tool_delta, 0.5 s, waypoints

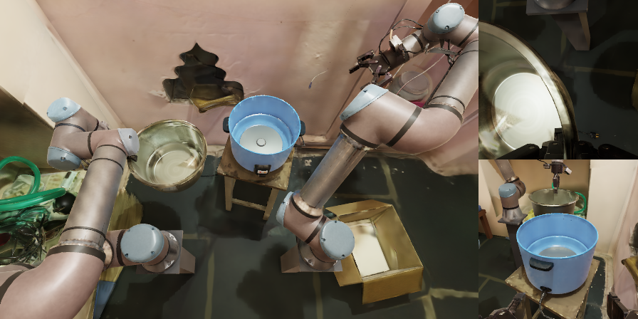R 448 700 705, -78 59 -22, -27 0 96, 87. L -391 849 447, 28 96 3, -95 29 -9, 8. Camera 1049, 1 89 46, 100 -1 0

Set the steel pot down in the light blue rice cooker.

R500500500500500500501 L526304365501484449492
